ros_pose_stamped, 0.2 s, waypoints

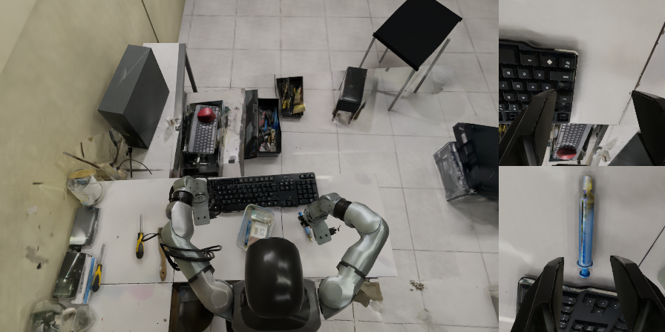R 244 -147 68, 0 0 -100, -31 95 0, 36. L 308 233 109, 2 12 -99, -16 98 12, 59. Camera 15 49 1096, 40 1 -91, -2 -100 -2
right_pose: {position: {x: 0.2440, y: -0.1471, z: 0.0684}, orientation: {x: 0.158, y: -0.987, z: -0.001, w: 0.002}}
right_gripper: {position: 0.0355}
left_pose: {position: {x: 0.3085, y: 0.2333, z: 0.1088}, orientation: {x: -0.078, y: 0.995, z: 0.062, w: 0.014}}
left_gripper: {position: 0.0591}

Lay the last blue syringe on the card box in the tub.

right_pose: {position: {x: 0.2441, y: -0.1472, z: 0.0630}, orientation: {x: 0.159, y: -0.987, z: 0.002, w: 0.002}}
right_gripper: {position: 0.0364}
left_pose: {position: {x: 0.3087, y: 0.2331, z: 0.1090}, orientation: {x: -0.078, y: 0.995, z: 0.062, w: 0.014}}
left_gripper: {position: 0.0581}
